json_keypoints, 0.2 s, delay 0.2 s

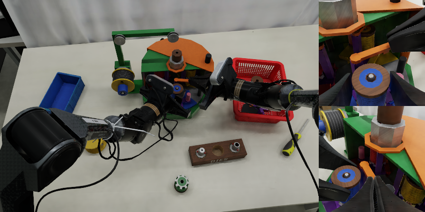R 425 -88 131, 49 80 -34, 85 -52 0, 0. L 409 -34 103, 76 -52 -38, -56 -83 3, 39. Camera -6 8 716, 51 1 -86, -1 -100 -2
{"right": {"points": [366.5, -183.8, 172.4, 416.6, -82.3, 131.4, 433.7, -92.7, 131.4]}, "left": {"points": [318.1, 29.1, 149.3, 393.0, -58.4, 104.3, 426.0, -9.0, 102.5]}}

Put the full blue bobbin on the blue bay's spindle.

{"right": {"points": [366.6, -183.9, 172.4, 416.6, -82.3, 131.6, 433.7, -92.6, 131.6]}, "left": {"points": [317.5, 29.5, 147.4, 388.2, -64.1, 102.7, 429.4, -2.6, 100.5]}}
